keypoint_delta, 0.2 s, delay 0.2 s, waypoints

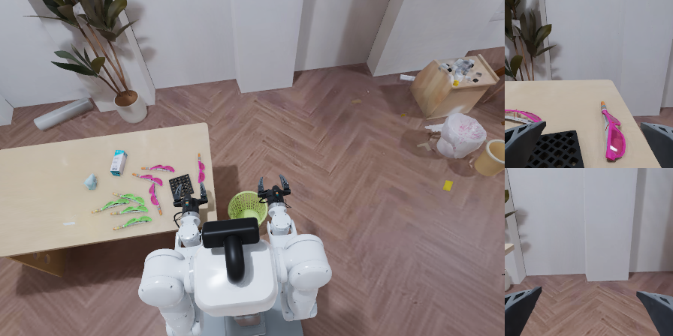R 65 1250 681, -13 13 98, 99 4 12, 85. L -302 1231 635, -11 15 98, 99 0 11, 85. Camera 1326, -2 86 51, 100 2 0

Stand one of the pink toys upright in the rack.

L491493505517516491518484512
